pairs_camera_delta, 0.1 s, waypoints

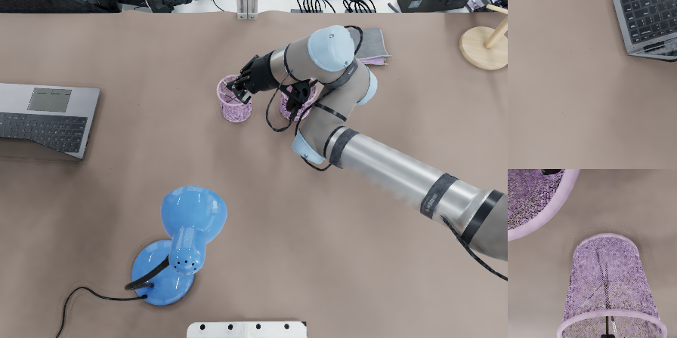R -53 -205 813, -64 3 77, -35 88 -33, 1. L -830 -10 605, -9 34 94, 94 33 -3, 87. Camera 796, 1 -34 -94

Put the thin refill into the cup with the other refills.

R: position x=-1 y=+4 z=+6 rotation rx=-0.1 ry=+0.1 rz=+0.0 grip=-1 | L: grip=-1
